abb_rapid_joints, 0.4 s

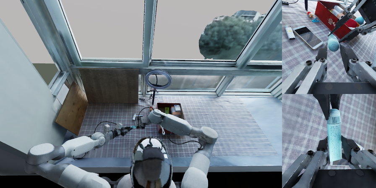R joints 20 56 -54 99 20 -36 -51, 487 65 145, 17 50 -85, 91 24 32, 26. L joints -52 -21 117 -115 -100 -10 15, 465 106 157, 50 -77 -39, -67 -64 39, 24. Camera -58 46 1199, 66 -2 -75, 0 -100 3
T_ROB_R: MoveAbsJ [20.1,55.9,-53.8,99.0,19.9,-36.4,-50.9], vmax, fine, tool0;
T_ROB_R: g_MoveTo 25.5;
T_ROB_L: MoveAbsJ [-51.7,-21.0,116.9,-114.5,-100.4,-10.4,14.5], vmax, fine, tool0;
T_ROB_L: g_MoveTo 23.6;

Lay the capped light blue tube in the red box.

T_ROB_R: MoveAbsJ [20.1,56.0,-53.8,98.8,19.8,-36.3,-50.8], vmax, fine, tool0;
T_ROB_R: g_MoveTo 0.0;
T_ROB_L: MoveAbsJ [-49.4,-21.9,115.5,-110.8,-49.1,-23.0,4.4], vmax, fine, tool0;
T_ROB_L: g_MoveTo 18.9;
